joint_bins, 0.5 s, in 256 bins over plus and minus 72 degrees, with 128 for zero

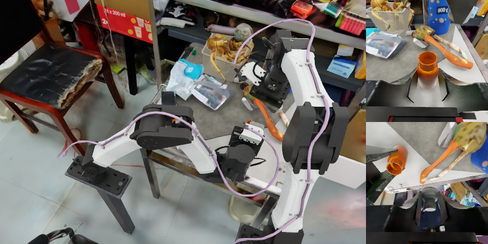R joints 21 114 109 -75 -2 -62, 385 -167 157, 16 10 -98, 98 -12 14, 37. L joints -70 135 70 63 -72 0, 316 -118 65, 100 2 -1, 2 -100 -4, 44. Camera -251 -122 854, 53 23 -81, 39 -92 0

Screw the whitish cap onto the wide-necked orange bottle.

141 132 131 115 130 123 2 128 131 128 131 128 129 0
